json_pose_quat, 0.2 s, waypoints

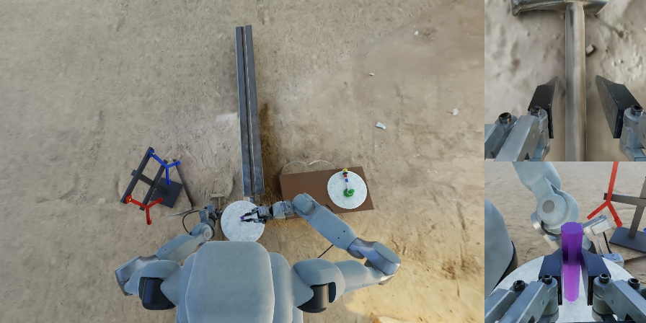R 243 -14 329, -16 93 -33, 98 17 0, 16. L 344 131 17, 54 -19 -82, 6 -96 26, 33. Camera 79 -26 1516, 36 1 -93, 0 -100 -1
{"right": {"position": [0.243, -0.014, 0.329], "rotation": [0.441, -0.524, -0.626, -0.372], "gripper": 0.016}, "left": {"position": [0.344, 0.131, 0.017], "rotation": [0.119, 0.952, 0.068, 0.274], "gripper": 0.033}}

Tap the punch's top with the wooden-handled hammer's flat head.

{"right": {"rotation": [0.442, -0.524, -0.626, -0.371], "gripper": 0.000}, "left": {"position": [0.346, 0.131, 0.013]}}
